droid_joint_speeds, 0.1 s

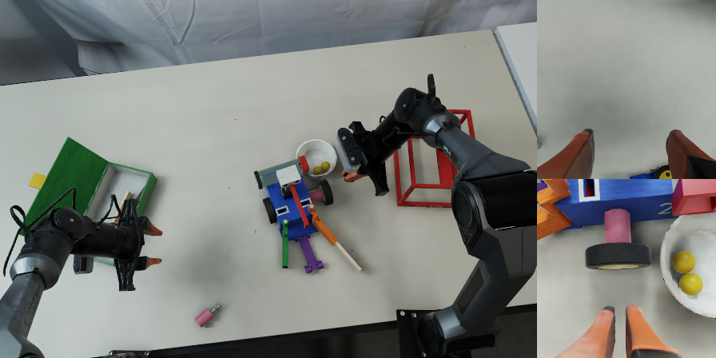R joints 2 112 -70 30 64 -109, 326 -186 80, -11 43 -90, 99 11 -7, 0. L joints 12 83 -38 -31 53 -60, 223 224 94, 6 -38 -92, 99 -7 10, 43. Camera 9 -5 867, 39 -1 -92, -12 -99 -4

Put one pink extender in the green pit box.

[0.00, 0.00, 0.00, 0.00, 0.00, 0.00, 1.00, -0.39, 0.08, -0.01, 0.23, 0.24, 0.58, 0.56]
